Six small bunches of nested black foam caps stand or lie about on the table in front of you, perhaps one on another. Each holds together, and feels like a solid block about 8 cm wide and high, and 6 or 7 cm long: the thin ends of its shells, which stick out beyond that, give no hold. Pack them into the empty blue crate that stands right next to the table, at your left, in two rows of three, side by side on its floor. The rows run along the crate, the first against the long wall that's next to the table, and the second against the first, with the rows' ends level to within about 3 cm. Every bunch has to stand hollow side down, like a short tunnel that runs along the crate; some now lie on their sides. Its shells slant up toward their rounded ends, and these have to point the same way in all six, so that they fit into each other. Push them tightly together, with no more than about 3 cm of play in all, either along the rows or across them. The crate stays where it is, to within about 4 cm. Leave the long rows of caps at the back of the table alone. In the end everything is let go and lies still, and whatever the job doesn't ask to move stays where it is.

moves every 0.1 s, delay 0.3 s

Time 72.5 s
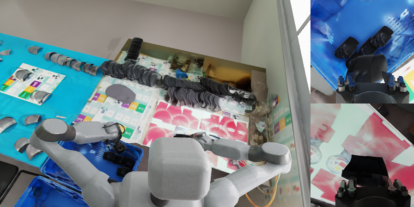C556 R558813382476587544410497456053e641696310 L441811358498600499446500584066e394670321

R467500510500481500490 L479519479500490499490
R468501510501482499490 L482521482501489498490e491509494
R467501509501481499490 L484524481502489498490e492511496
R466502507500481499490 L483525483502490499490
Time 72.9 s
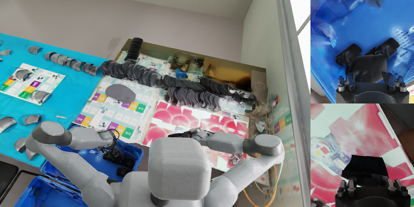C556 R544813384465587535425496434053e635693319 L433818350499600500435499576065e391671317

R468502508500481499490 L485527482502490497490
R467501508500481500490 L485528485503490497490
R467502508500481500490 L484528486504490497490
R466502508500481499490 L486529487505490497490e477532473
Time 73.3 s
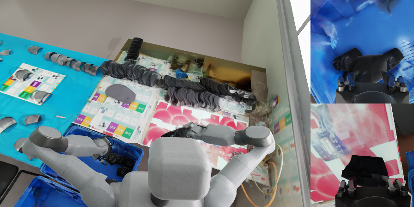C556 R531813386457587525446497416053e626691329 L428828343503600503424500565065e385678313

R466503508500481499490 L486530487505490496490e478534470
R466502508501481500490 L489531490506489495490
R467503508501482500490 L488531494508489496490
R466504507500482499490 L490532494508490497490
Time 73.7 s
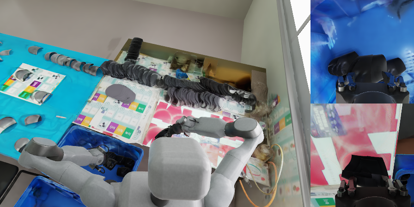C556 R518813389452587512470497405053e615689339 L423840337507599510415501553065e379689305

R465505507500481499490e456501524 L493533495508490497490
R465506508500481499490 L496534498508491497490
R469508507500482499490 L497534498506493497490
R480507504501489499490 L498522500504496498490
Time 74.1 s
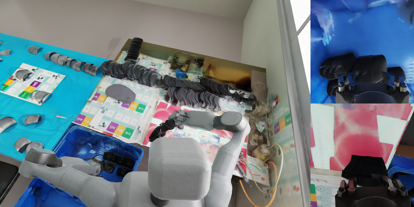C556 R504813391450586500496497400053e601690347 L420852335510597524408500539065e376701302

R483508503501492499490 L499518502
R483508502500492500490 L502517505
R482508503500493500490 L504517505
R486507502500495500490 L502513504
